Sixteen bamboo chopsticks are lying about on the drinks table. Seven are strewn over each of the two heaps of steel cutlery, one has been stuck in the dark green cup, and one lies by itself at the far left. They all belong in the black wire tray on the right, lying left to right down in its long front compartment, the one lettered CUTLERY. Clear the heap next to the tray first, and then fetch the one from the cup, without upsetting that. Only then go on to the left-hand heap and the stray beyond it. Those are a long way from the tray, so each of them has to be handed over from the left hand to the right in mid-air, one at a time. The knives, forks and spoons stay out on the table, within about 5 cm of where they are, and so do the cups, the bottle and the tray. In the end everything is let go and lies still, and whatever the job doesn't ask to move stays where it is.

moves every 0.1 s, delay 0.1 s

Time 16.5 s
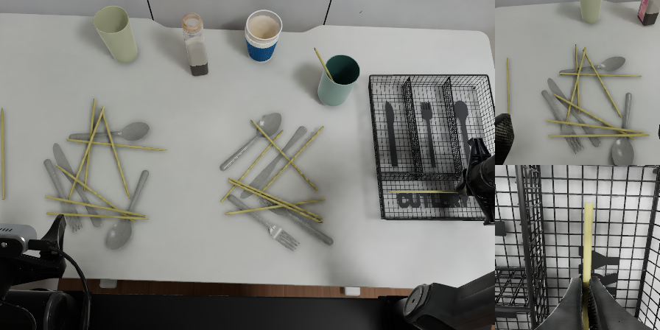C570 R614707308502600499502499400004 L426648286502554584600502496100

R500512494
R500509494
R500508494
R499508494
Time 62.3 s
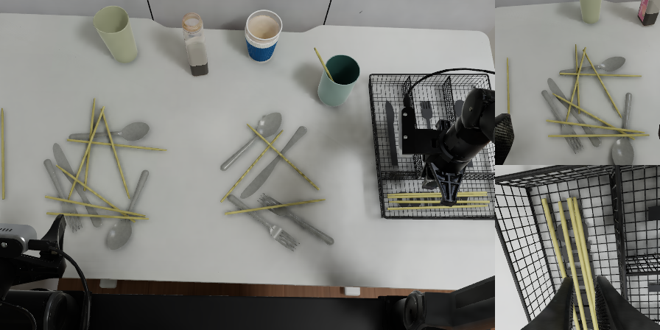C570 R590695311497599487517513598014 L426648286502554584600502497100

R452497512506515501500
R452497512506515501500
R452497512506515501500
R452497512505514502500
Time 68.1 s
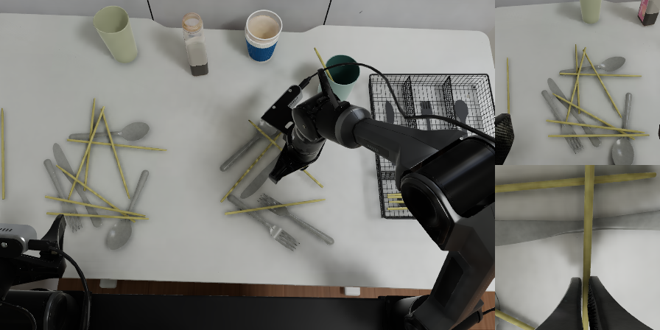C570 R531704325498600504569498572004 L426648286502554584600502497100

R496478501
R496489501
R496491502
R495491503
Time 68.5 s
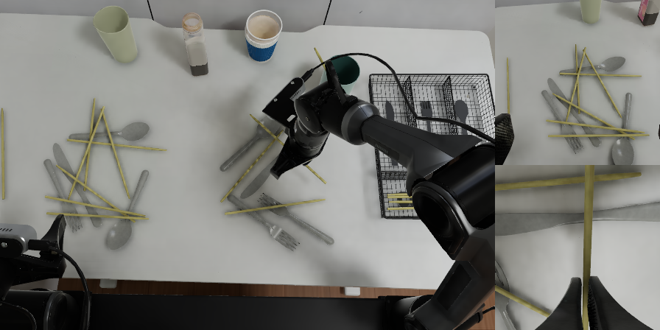C570 R531699325499600503569498572004 L426648286502554584600502497100

R495491503
R496492502
R498495501
R499498500
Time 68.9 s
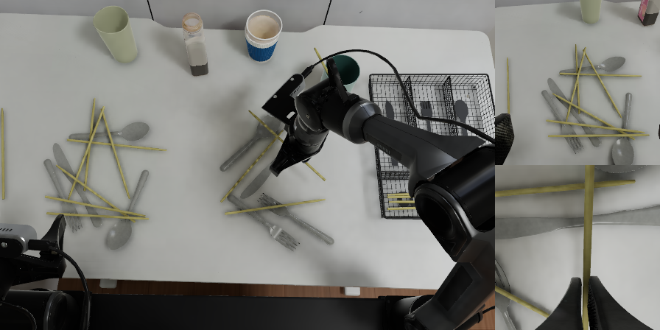C570 R531697326498600505569498572004 L426648286502554584600502497100

hold
hold
hold
R511499497499499500498
R523499495499497500498
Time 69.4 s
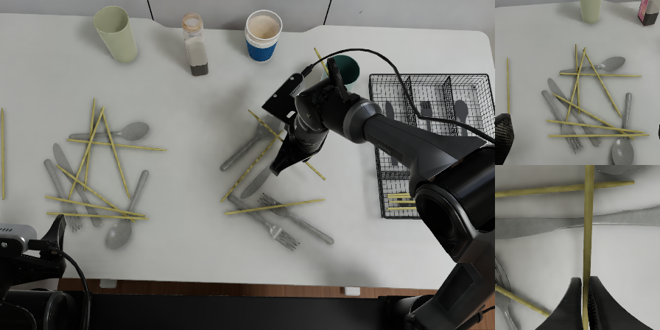C570 R531697326497600505569498573004 L426648286502554584600502497100

R536500492498493500498
R545502491497490499498
R547501490496488499498
R532501493497492500498
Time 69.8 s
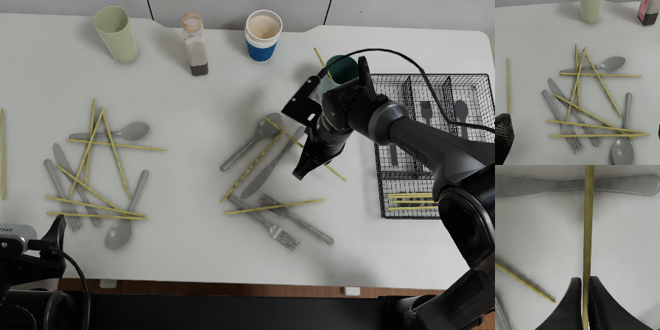C570 R541696323497600503562500578004 L426648286502554584600502497100

R531502492497491500498
R536502491496490500498
R544502488496488499498
R534502490496491499498
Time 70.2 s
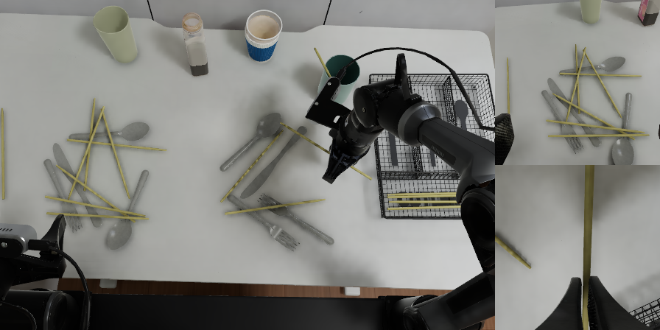C570 R552695322496600501553502585004 L426648286502554584600502497100

R533502489496491500498
R537501489496489500498
R544501488496488500498
R533502489496491499498
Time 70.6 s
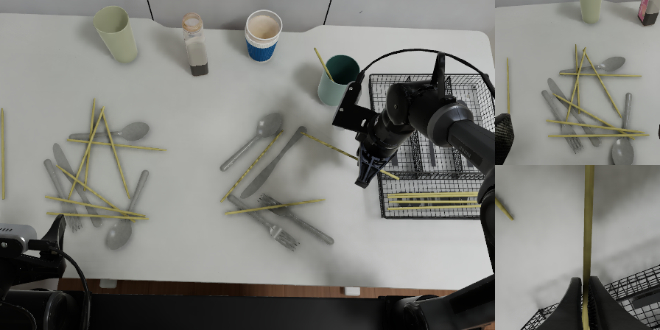C570 R564694320495600498543504590004 L426648286502554584600502497100

R533502488496491499498
R537502487495489500498
R544501486495487500498
R533502488496490499498
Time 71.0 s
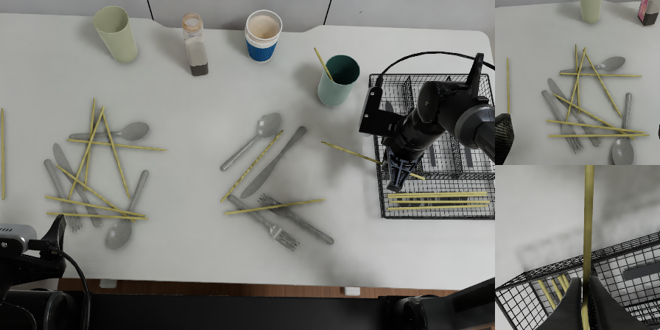C570 R575694318495600494533507594004 L426648286502554584600502497100

R533502488496490499498
R538502488496488499498
R545501486495486499498
R535501489496489499498
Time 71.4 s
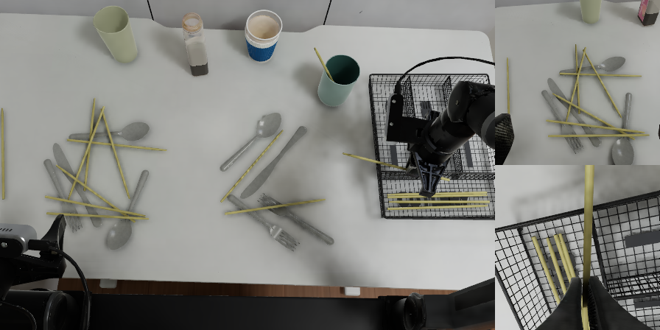C570 R585693315495599491522510597004 L426648286502554584600502497100

R535503490496489499498
R538505490495489499498
R544507488494487499498
R534507489495490499498
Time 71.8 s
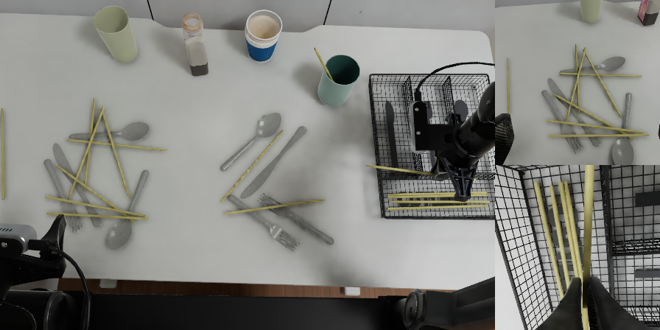C570 R597693313496599489510511599004 L426648286502554584600502497100

R529517488496492500498
R528527487496494500498
R530532487496495500498
R521540486497497499498
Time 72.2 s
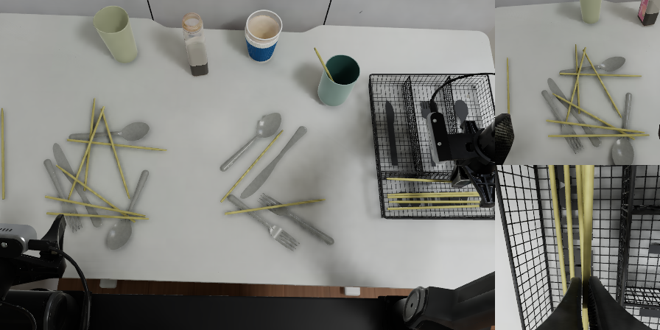C570 R607697310497599487502513599004 L426648286502554584600502497100

R510545485497498500498
R503539487497498500498
R502526490
R502514492
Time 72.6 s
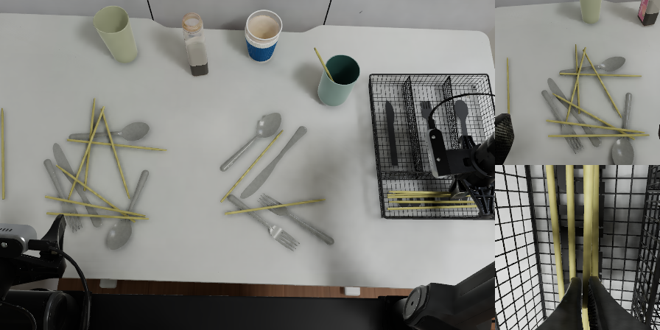C570 R610708308497599486500514599004 L426648286502554584600502497100

R502508492
R501507492
R501507491
R500506493
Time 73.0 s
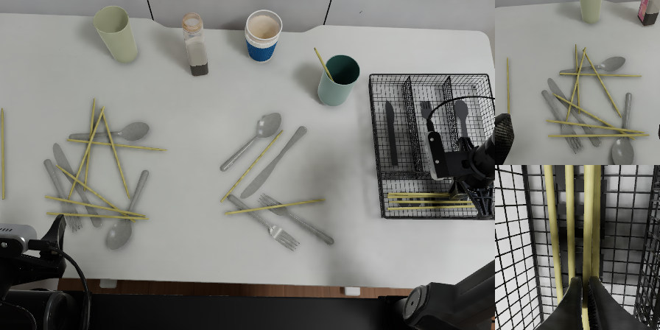C570 R610709308498599485500515599004 L426648286502554584600502497100

R500503496499500500514
R500501498500500500512
R500484502500501500507
R500469506
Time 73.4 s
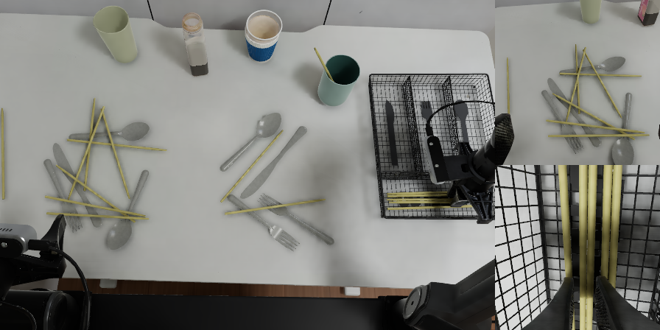C570 R610710306498599483499517599014 L426648286502554584600502497100

R486456511501498500500
R471448515502495501500
R458461514503492501500
R453476512503491502500
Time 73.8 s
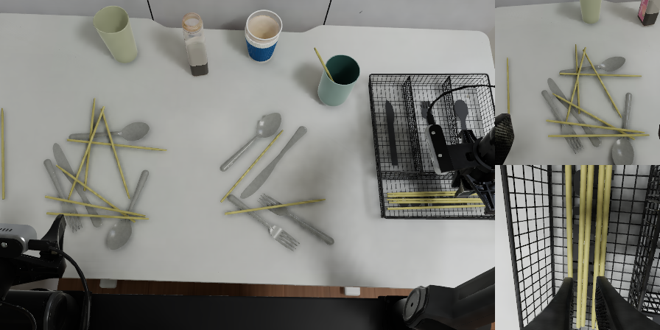C570 R606699308499599484494516598014 L426648286502554584600502497100

R452487511503491502500
R463492506502494502500
R462494504502494502500
R459495504502493502500
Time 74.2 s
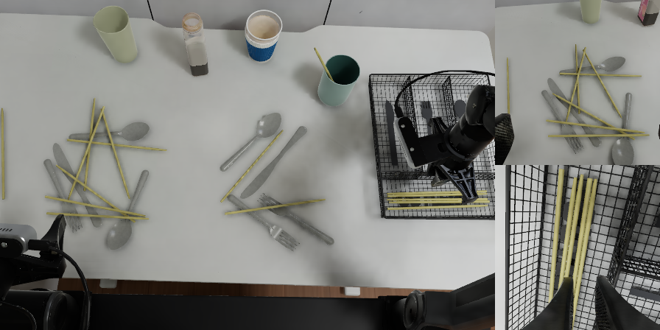C570 R594695312500599486482514597014 L426648286502554584600502497100

R453496506503491502500
R463496506503493502500
R463497507504494502500
R459497507504493503500
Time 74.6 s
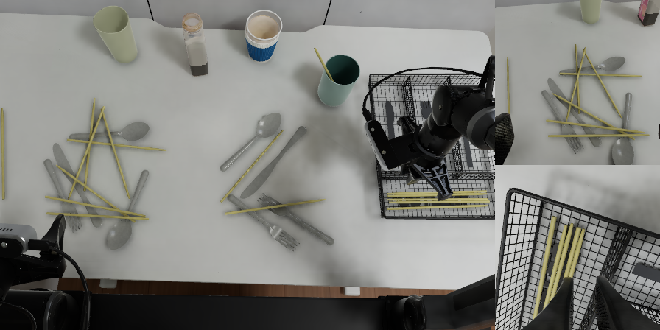C570 R582695314501599487471513595014 L426648286502554584600502497100

R453497507504491503500
R462497506503493503500
R462498506503493502500
R459499508503493502500
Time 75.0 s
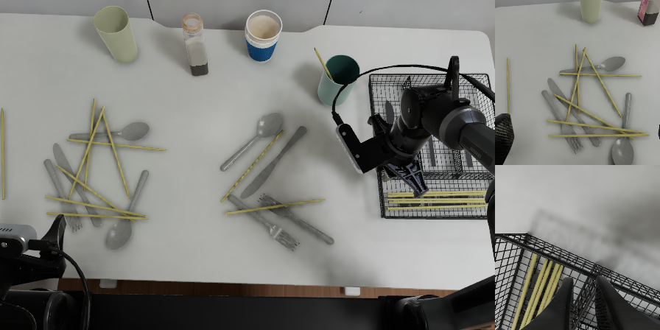C570 R570695315501599490461510591014 L426648286502554584600502497100

R453499510503491503500
R462498509503494503500
R461498509503494503500
R457498509503493503500
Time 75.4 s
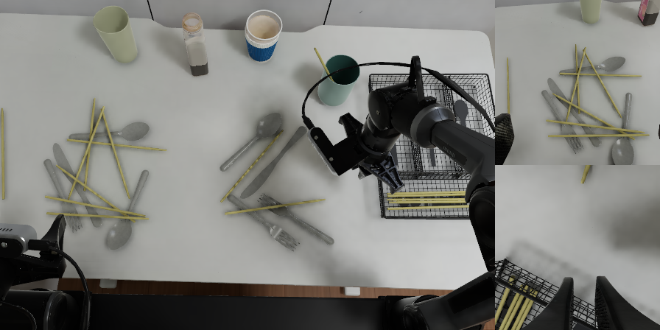C570 R558696317501600492451508587014 L426648286502554584600502497100

R451499509503491503500
R461498508503493503500
R460498507503493503500
R457498507503492503500
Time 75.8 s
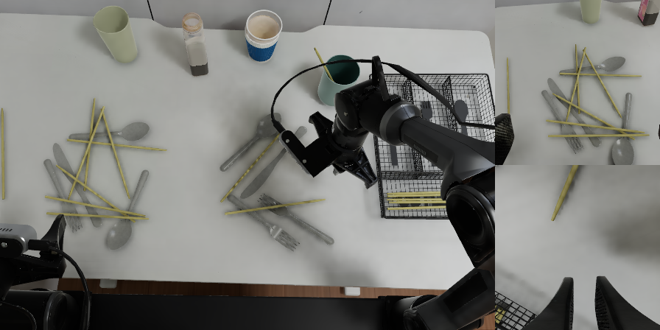C570 R546697319501600494442506581014 L426648286502554584600502497100

R451498508503491503500
R461498507502494503500
R461498506502494503500
R458498505502492502500
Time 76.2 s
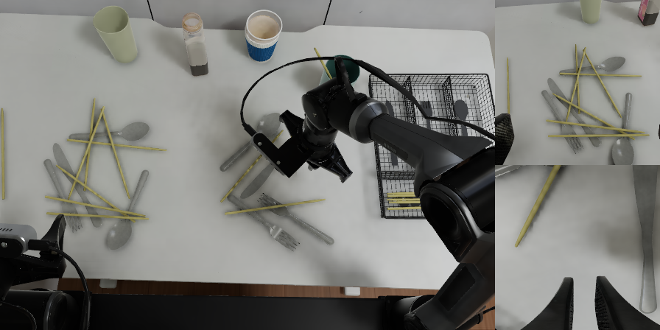C570 R534697322500600497433502574014 L426648286502554584600502497100

R453498504502491502500
R462497503501493502500
R468497502501495501500
R472497502500496501500
